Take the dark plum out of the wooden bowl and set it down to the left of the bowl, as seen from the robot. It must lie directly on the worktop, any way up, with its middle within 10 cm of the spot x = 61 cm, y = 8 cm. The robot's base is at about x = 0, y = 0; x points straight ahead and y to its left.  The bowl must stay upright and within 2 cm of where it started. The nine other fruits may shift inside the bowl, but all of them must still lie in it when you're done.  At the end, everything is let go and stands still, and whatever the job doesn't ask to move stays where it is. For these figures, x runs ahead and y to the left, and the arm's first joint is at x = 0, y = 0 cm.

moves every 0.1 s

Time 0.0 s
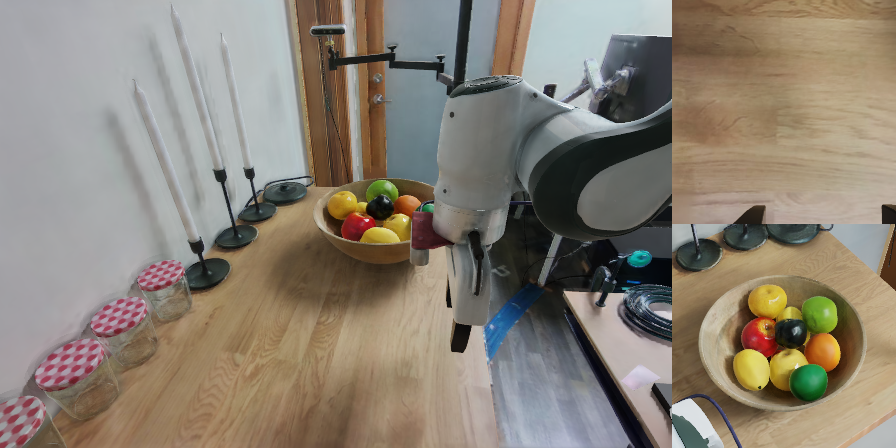C530 R533608347497600497520504598082e642496328

R497488515500492500500
R495475531500485500500
R492465546501478500500
R491458556501475499500
R491461557502476499500
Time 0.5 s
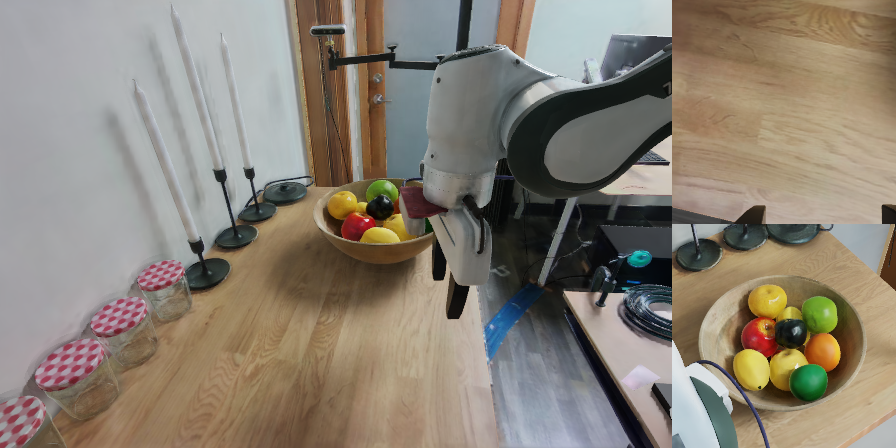C530 R531600358496600496500504600082e642496330

R491467553502478499500
R491475545502481498500
R491481544502481497500
R490483546503480497500
R490484544502482497500
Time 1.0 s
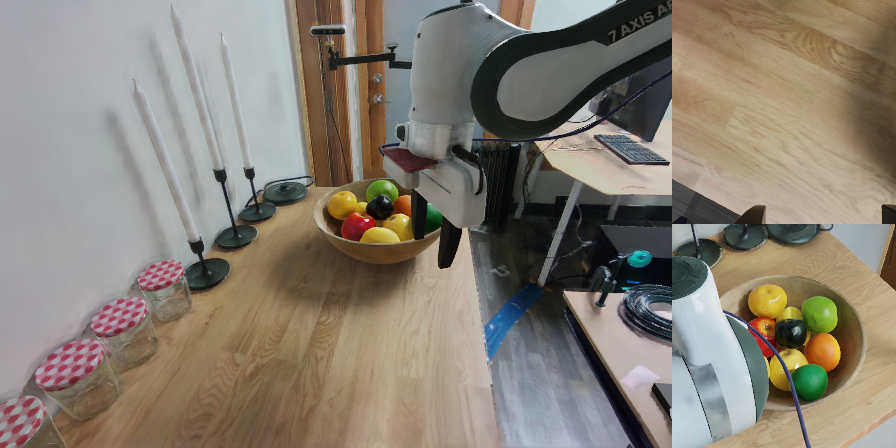C530 R529590373496600496475503597082e640496334

R490485547502482497500
R490485550502481497500
R491486548502482497500
R491488549502481497500
R491489551502481497500
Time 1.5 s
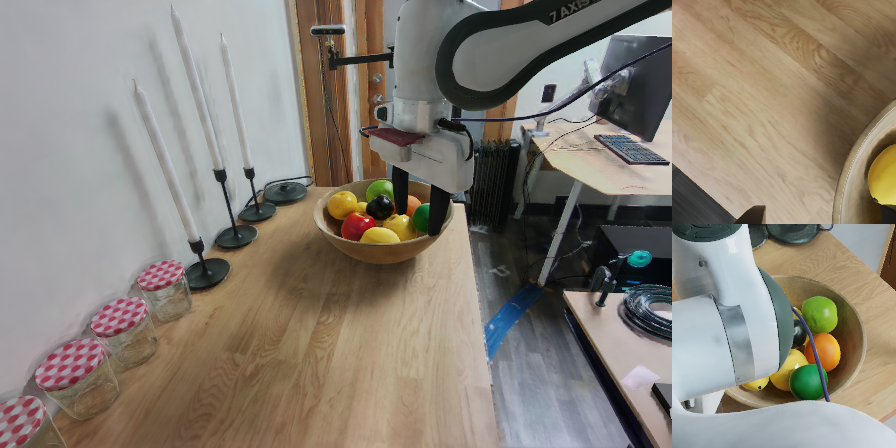C530 R527586387497600496457502590082e634496337

R491490548502482498500
R491491550502482498500
R490492551502481497500
R491493547502482497500
R490494548502481497500
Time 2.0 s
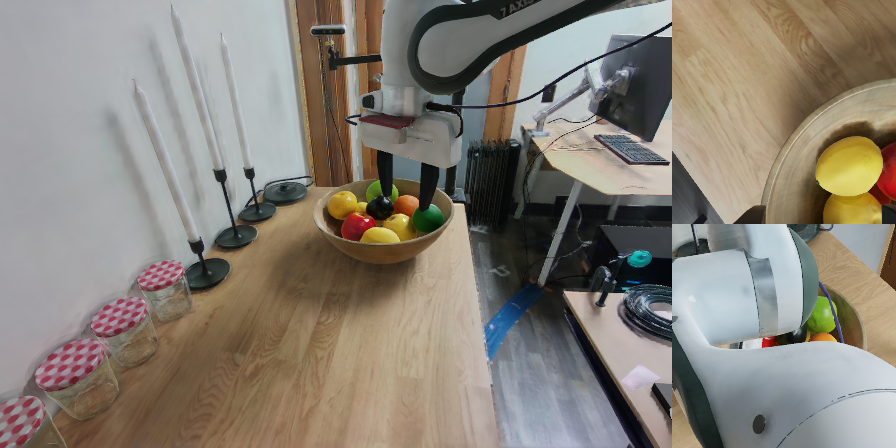C530 R524584406497600498436500577082e625498343

R490495550501481498500
R490496547501482498500
R490497549500482498500
R489498547500482498500
R488498543499483498500
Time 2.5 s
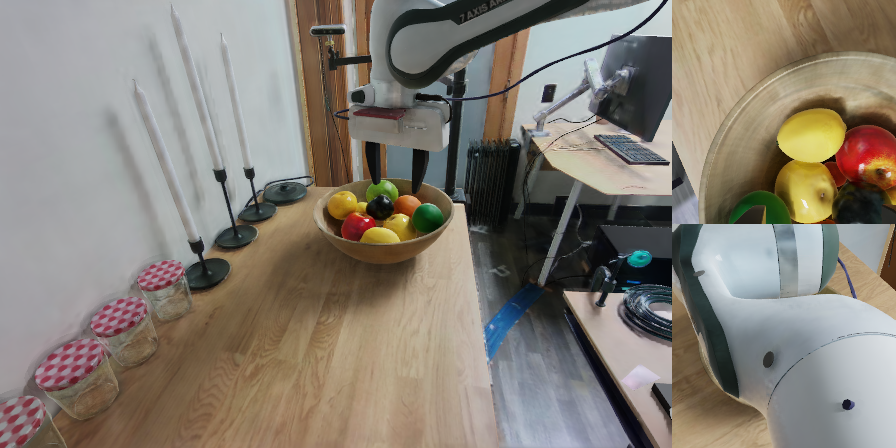C530 R522584423499600501420499560082e617501349

R490498531499488499500
R490498526498490500500
R491497522498490500500
R493496520498491500500
R494496519498492500500
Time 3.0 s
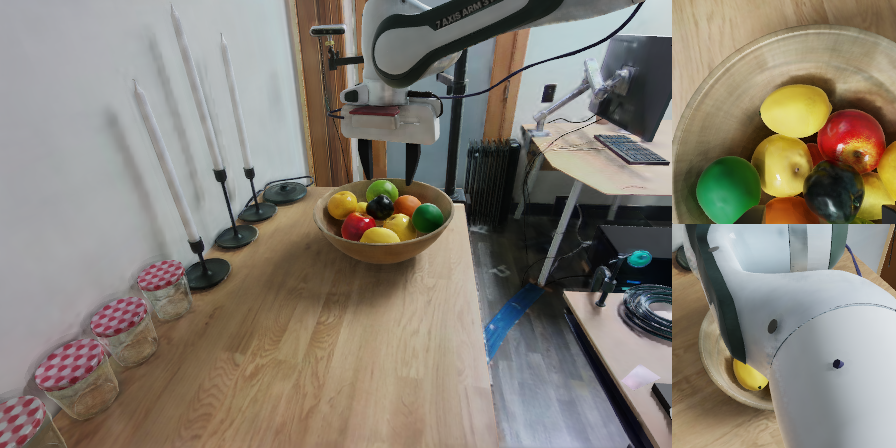C530 R520585431500600501414499550082e611504353

R494496516498493500500
R494497514498494500500
R495497513498494500500
R495497512497495500500
R495497512497495500500
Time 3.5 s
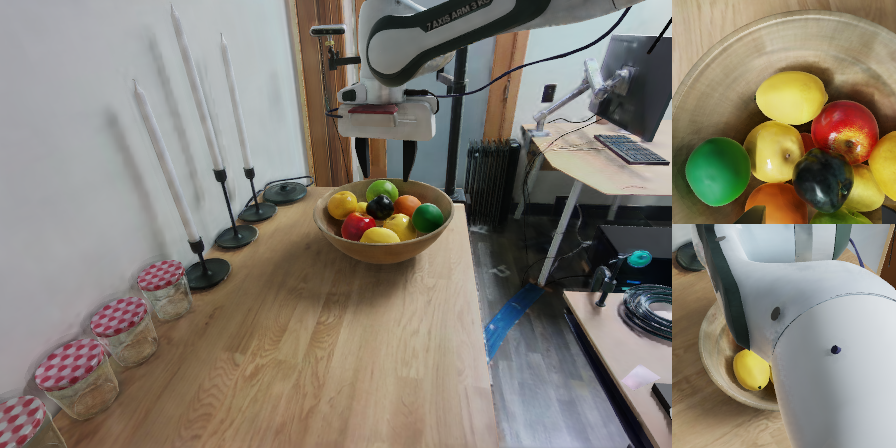C530 R520585436501600502410500544082e609506356

R496496510498496501500
R496496508498497501500
R497496504498498501500
R497496503498498501500
R497496502
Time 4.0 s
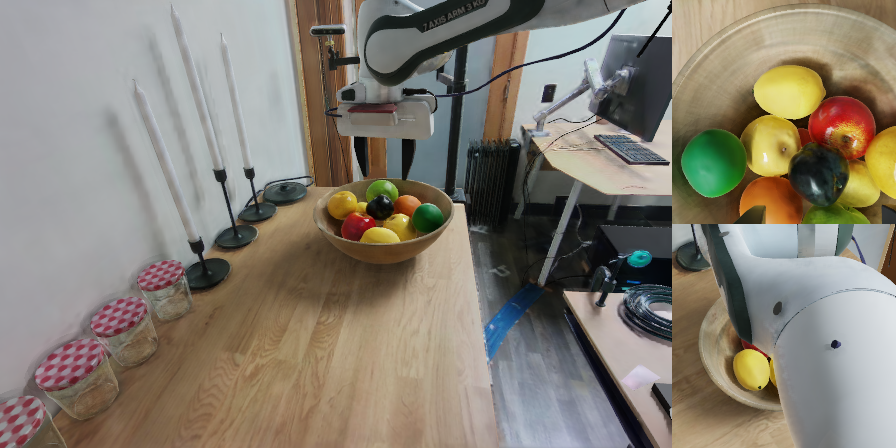C530 R519585438500600501409500542082e607507357

R497496502
R498497502
R499499502
hold
hold
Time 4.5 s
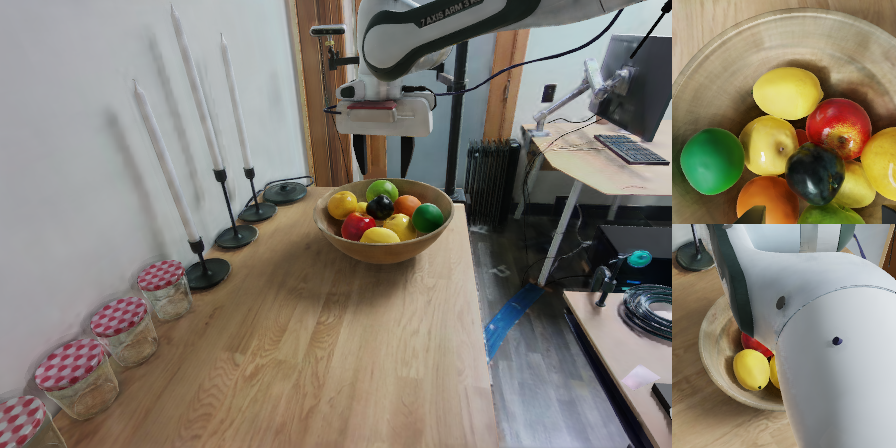C530 R518584439500600500409500541082e607508358

hold
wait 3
R497510497
R494522494500499500500
R493534493
R492539493
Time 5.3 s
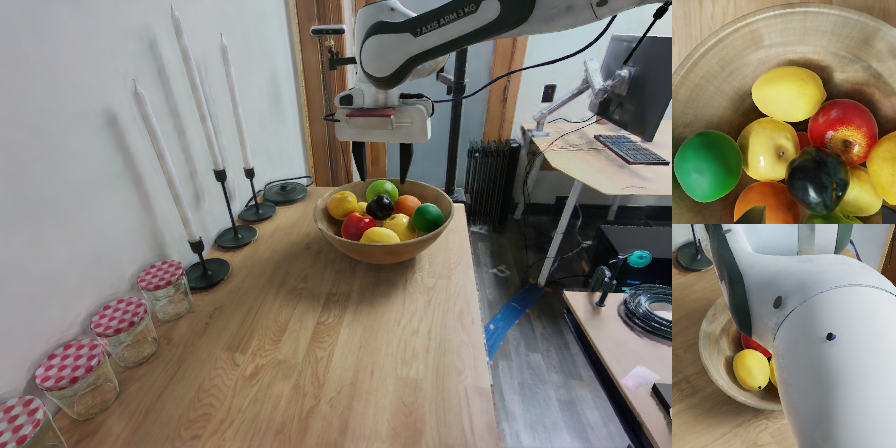C530 R518589438501600499409501541082e605509358

R492533494501498501500
R494528495
R496522495
R497519496
R498517495
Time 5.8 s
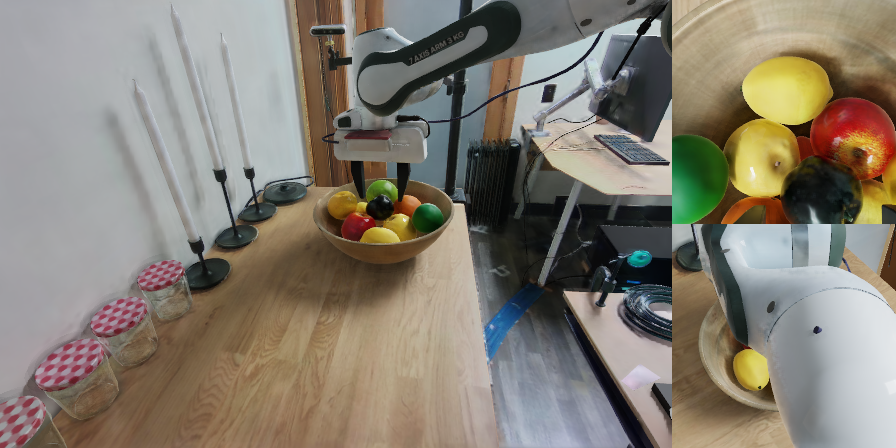C530 R517599438502600498408502540082e603510360

R498515495
R498514495
R497513496
R497513496
R497511496
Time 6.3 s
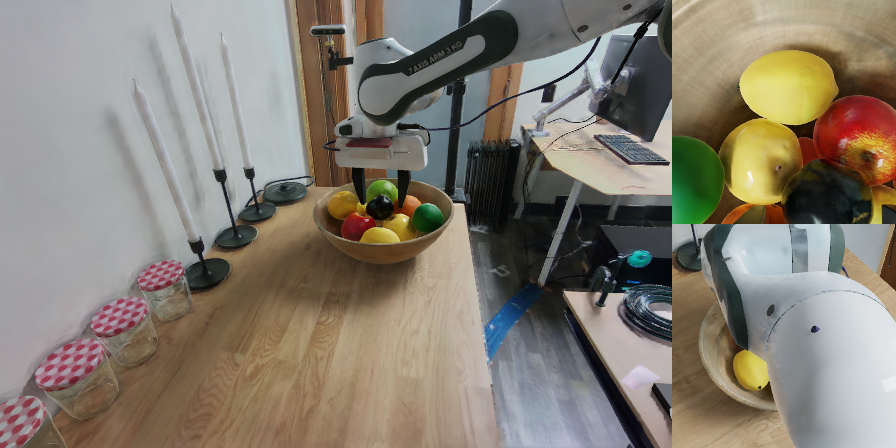C530 R517603438502600498408502540082e603511360

R497510496
R497508496
R497506496501500502495
R497505496501500502495
R497504496501500502490
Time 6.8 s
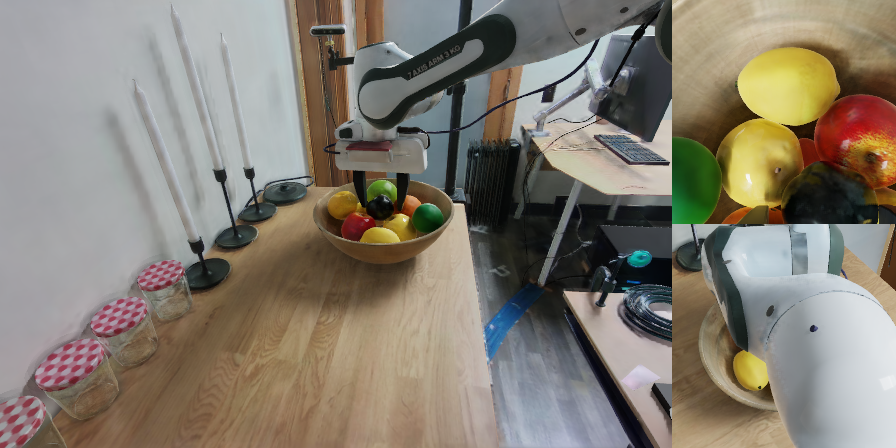C530 R517604438502600498408502540076e602511360

R497504496502500502490
R497504496502499502490
R499503496501500501490
R500501496501500501490
R500501497501500500490
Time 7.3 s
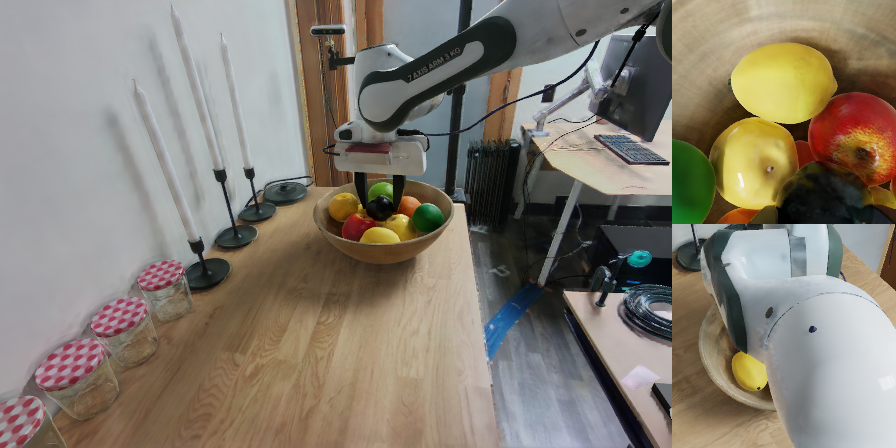C530 R516605438500600499408501540065e602511360

R501501497501500500495
R501501497500500500495
R501501497500500500495
R501501497500500499505
R501501497
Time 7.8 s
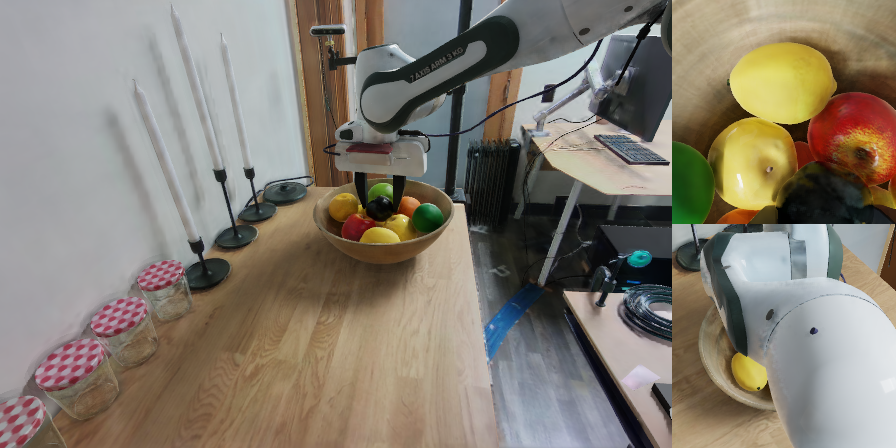C530 R516605437499600500408499539065e603510360

R501501498
R501501498
R501501499
R502501499
R502501499
R502501499
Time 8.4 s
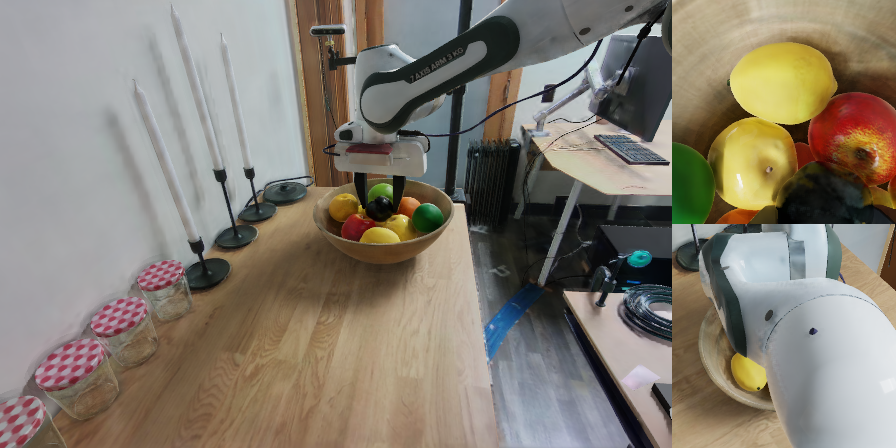C530 R516605437499600500408499539065e603510359

R502501499
R502501499
R502501499
R502501499
R500477495
R499454491
R494441474
R490433463
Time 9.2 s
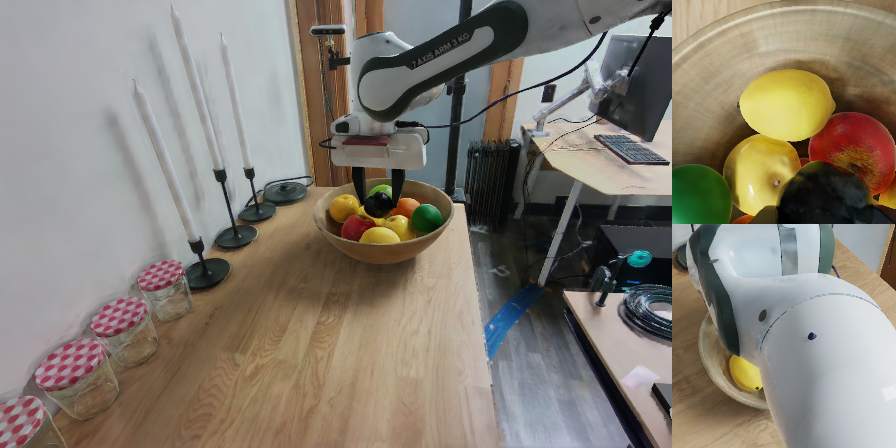C530 R515599432501600498408501539065e604509358

R489443459
R490457459
R492470463
R497482477
R497487478
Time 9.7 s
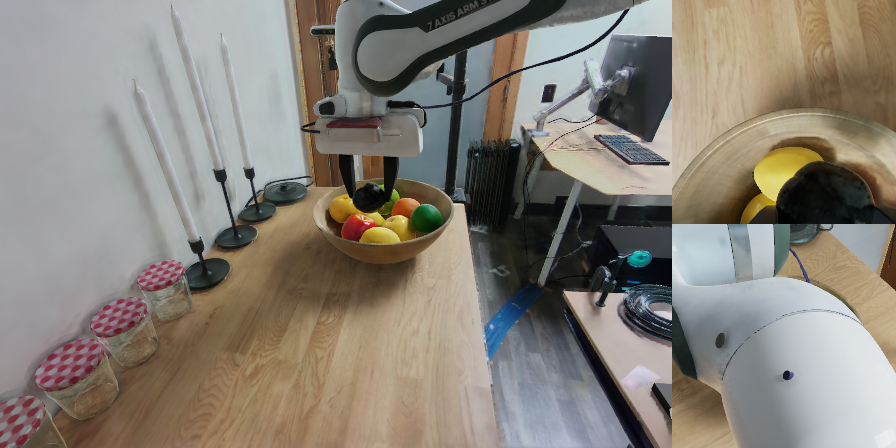C530 R508585414500600498408501539065e609504351

R497487475
R495485469
R496484475
R496484473
R496485472
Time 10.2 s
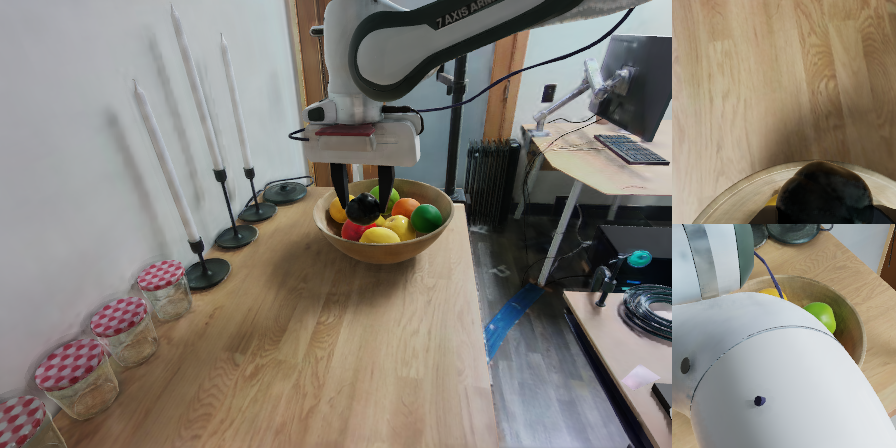C530 R504584399501600498408501539065e610503347

R495486468
R496487476
R495488474
R494489473
R493489468
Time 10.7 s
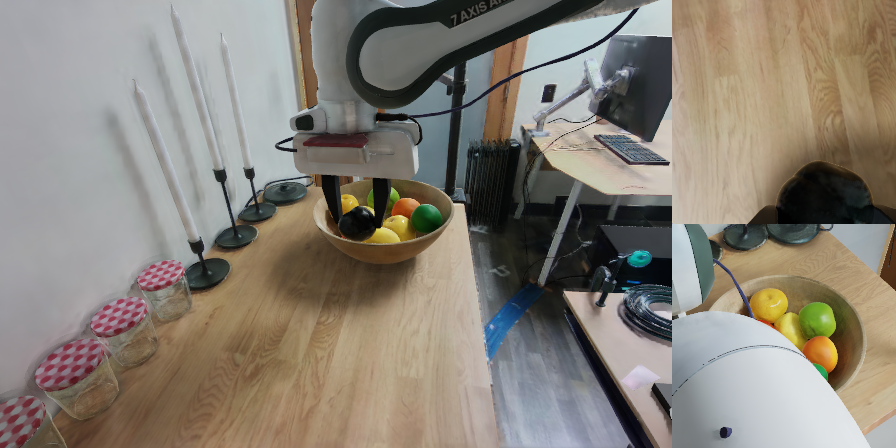C530 R501583385501600498408502539065e611502344

R494489477
R493490475
R492492474
R491493470
R492493478
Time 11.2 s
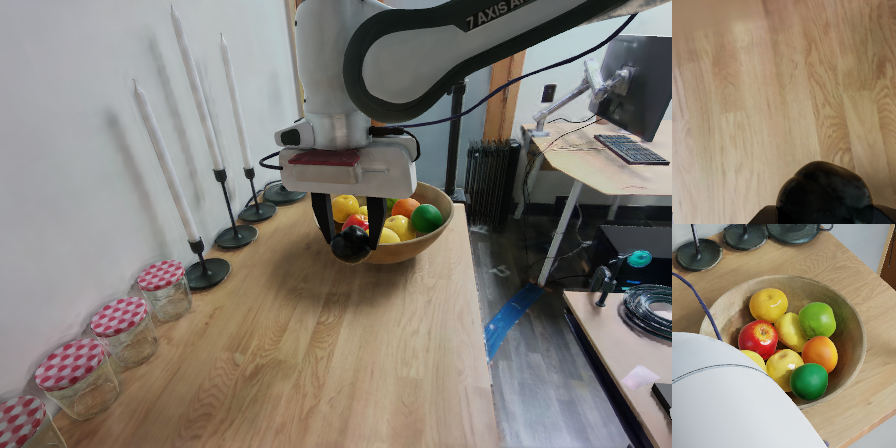C530 R497584370502600498408503539065e611502341

R491494477
R489496475502501503500
R486498471502501503500
R487497479502501503500
R486501478502501503500
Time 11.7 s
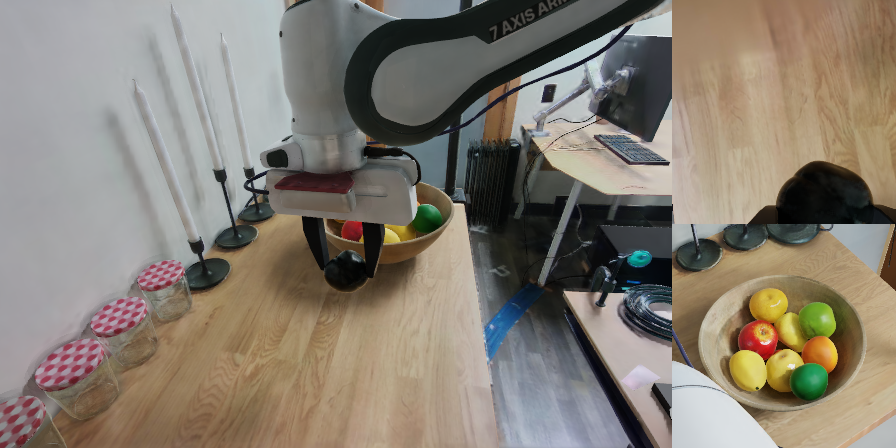C530 R495585357503600498408503539065e610502339

R484506478501501503500
R481510474501501503500
R482509481501501503500
R481516483501501503500
R480522485501501503500
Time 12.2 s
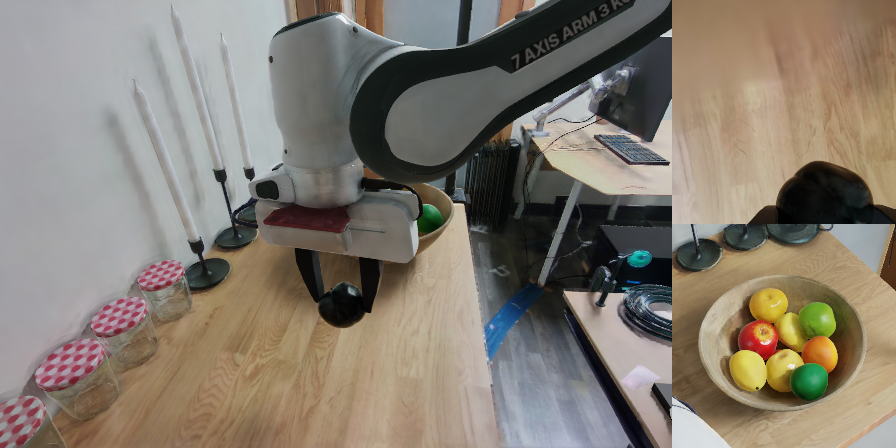C530 R493591343502600498408503539065e609502337

R480528484
R481522490
R483527495
R483531499
R484535501501501502500
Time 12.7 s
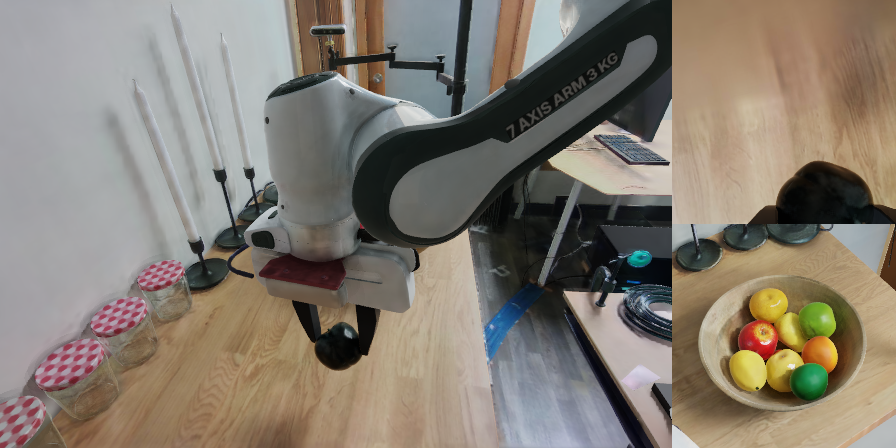C530 R490603336502600498408503538065e604504336

R485530503
R486527505
R486522507501501503500
R486519509501502503500
R487515509502502503500
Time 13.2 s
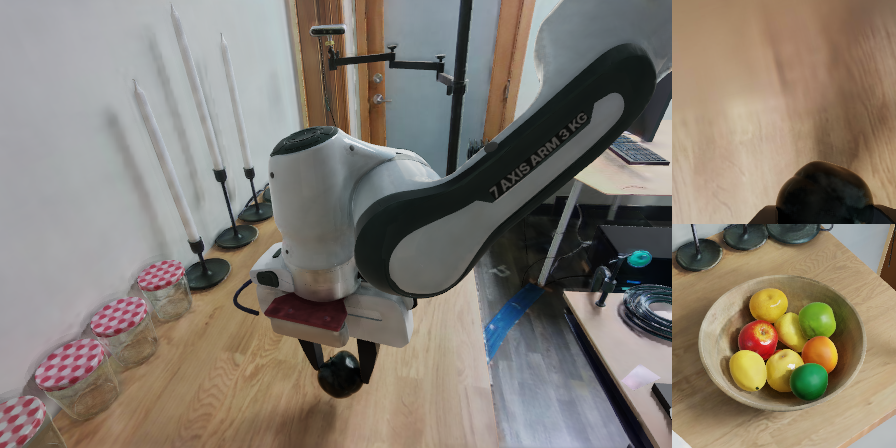C530 R490615334503600498408503538065e600507336

R487512510502501503500
R486509510501501503500
R486507509501501503500
R486507510501501503500
R487507510501501503500
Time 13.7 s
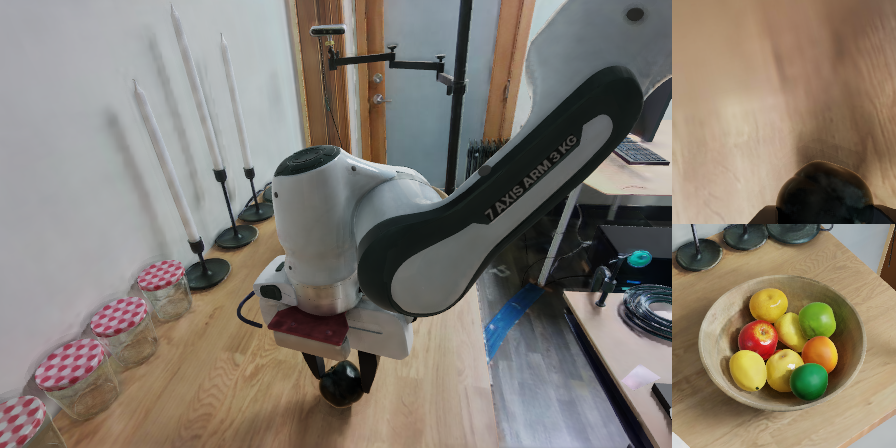C530 R490619334503600498408503538065e598508337

R487507510501501503500
R487505510501501503500
R486502511501501503500
R487502511501501503500
R487502511501501503500
R487502511501501503500
R487502511501501503500
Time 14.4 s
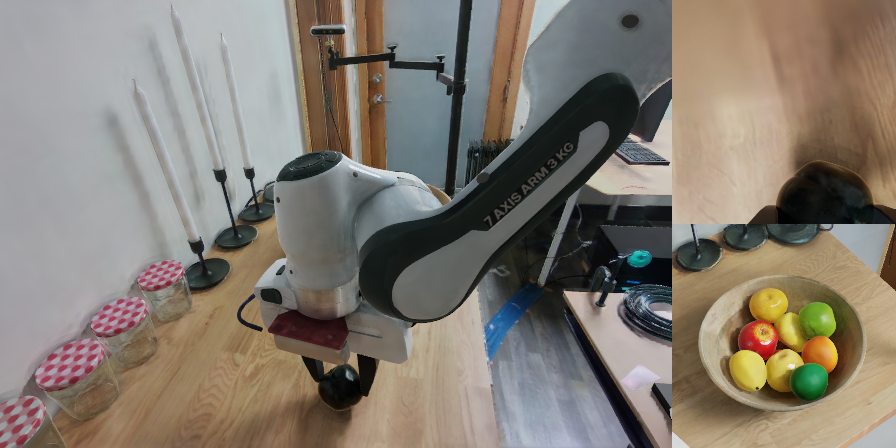C530 R490620334502600498408502538065e597508337

R489502510
R491502509
R493502506
R494501504
R495501503
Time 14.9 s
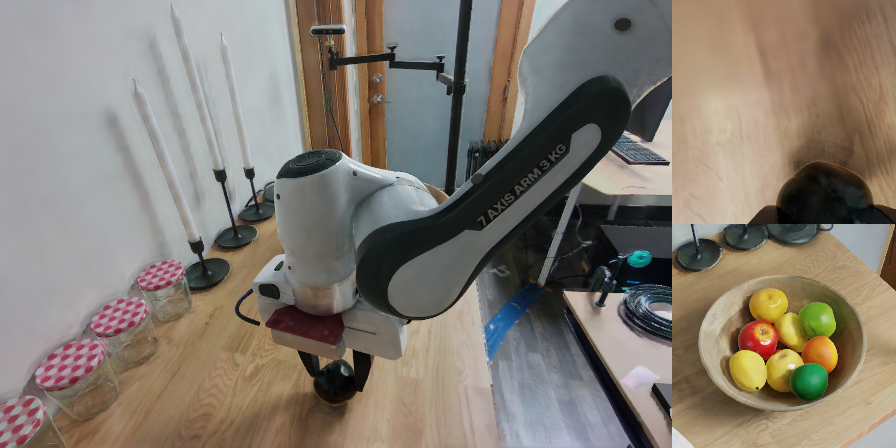C530 R488621336500600499408500539066e597508337

R496501502
R498501500
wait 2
R501501499
R501501499
R501501499
R501501499
R501501499
R501501499
R501501499
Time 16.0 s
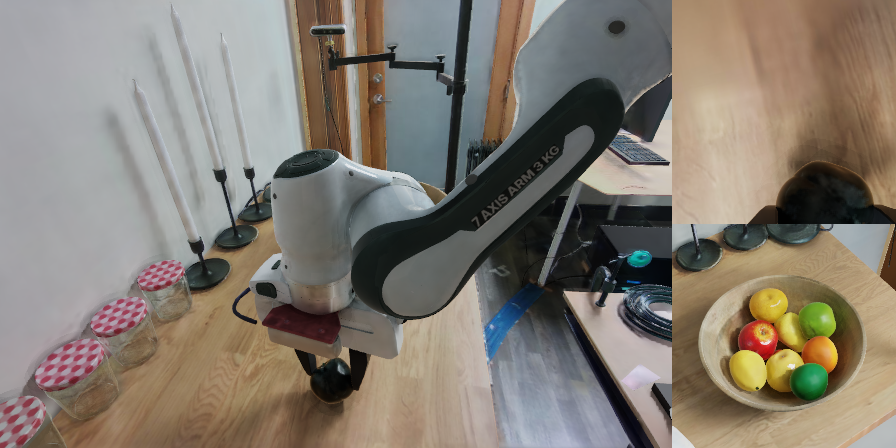C530 R486621337499600499408499539065e596509337

R501501499500500499518
R501501499500500499518
R501499499500500499509
R500494500
R500491500
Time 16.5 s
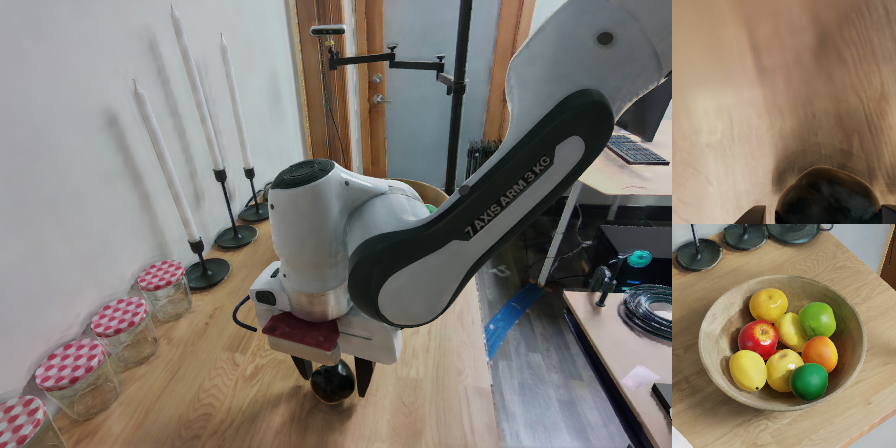C530 R486623337500600499408501539082e595510337

R501491500
R504470500
R505450500
R505429500
R506418499
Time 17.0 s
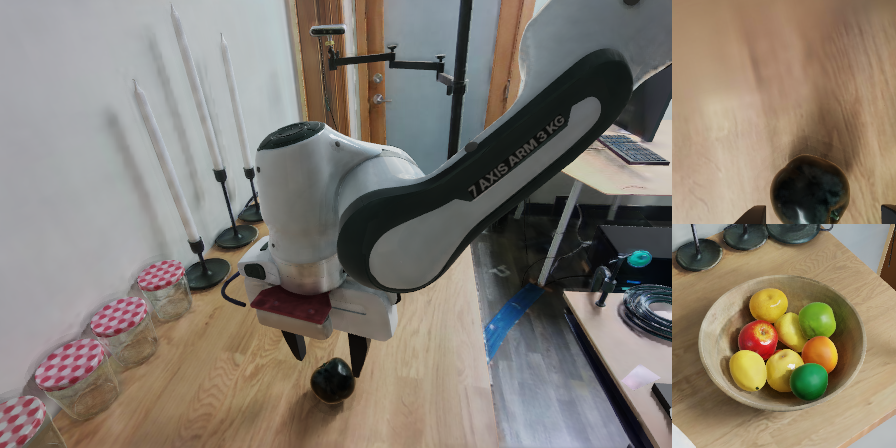C530 R485613338501600500408501539082e597508337

R506439497
R506466496
R505491494
R504505494
R503507494
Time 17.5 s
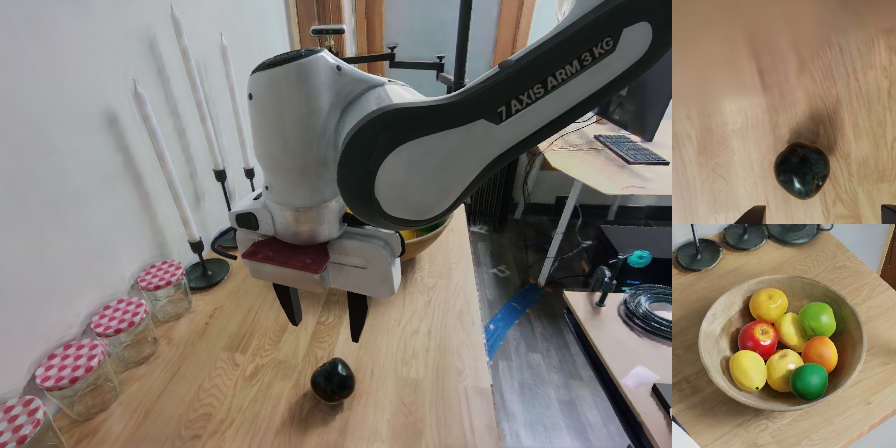C530 R486596338500600502408499540082e603505336

R503507494
R502505494
R501503495
R500501496
hold
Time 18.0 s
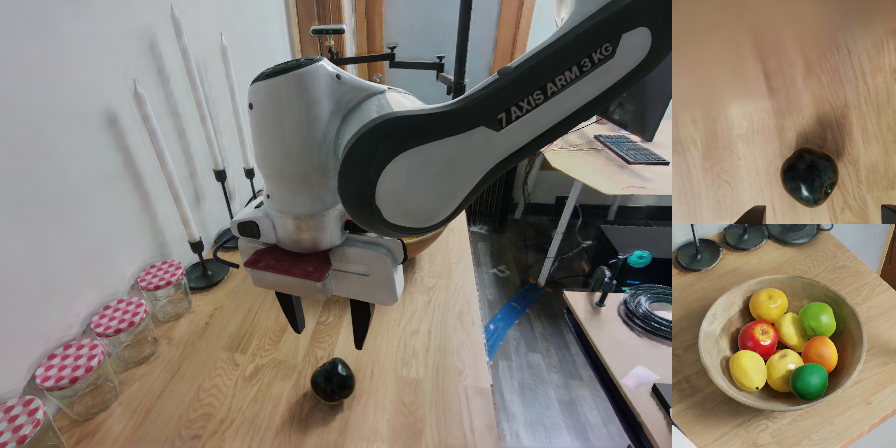C530 R487598337501600500408501540082e603505336

hold
hold
R499499502
hold
hold
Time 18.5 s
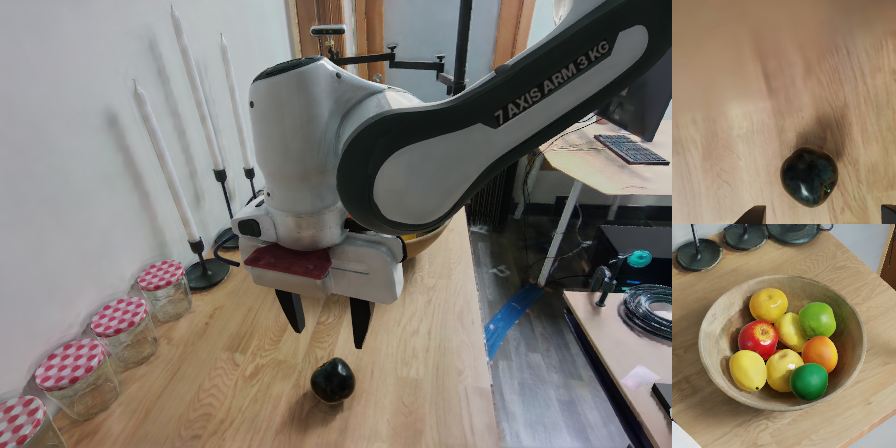C530 R487598337501600499408501540082e603505336

hold
hold
hold
hold
hold
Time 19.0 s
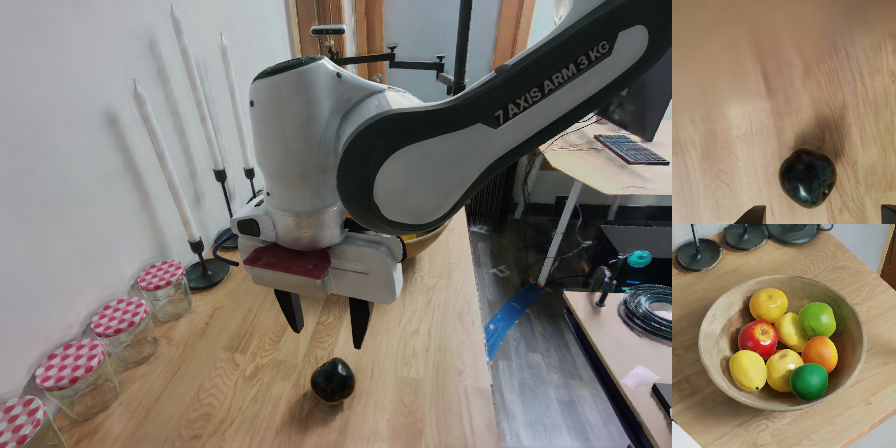C530 R487598337500600499408501539082e603505336

hold
hold
hold
hold
hold
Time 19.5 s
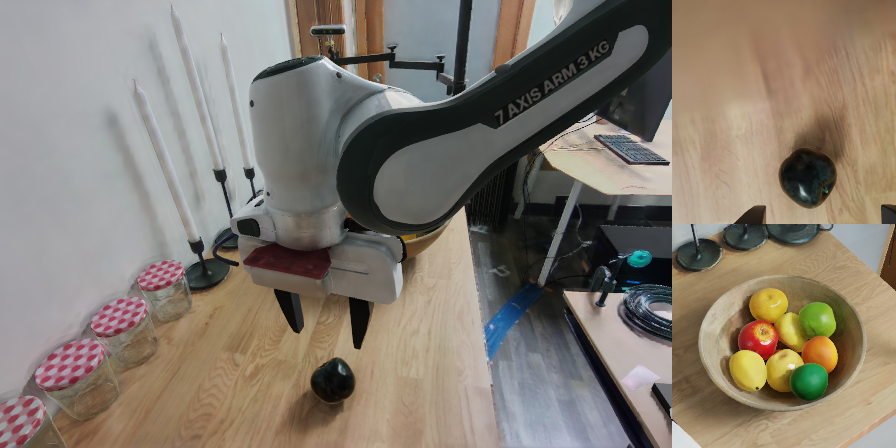C530 R487598337500600499408501539082e603505336

hold
hold
hold
hold
